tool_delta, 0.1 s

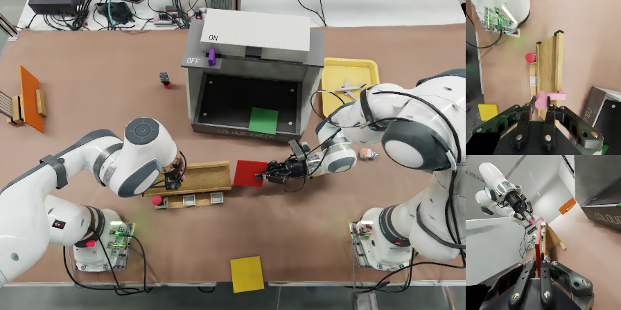R 85 938 265, -98 9 -18, -9 61 78, 7. L -188 834 238, 1 100 -1, -9 1 100, 26. Camera 1042, -1 94 35, 100 1 0

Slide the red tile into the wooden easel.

R498510513498499501493 L500500511500501500474
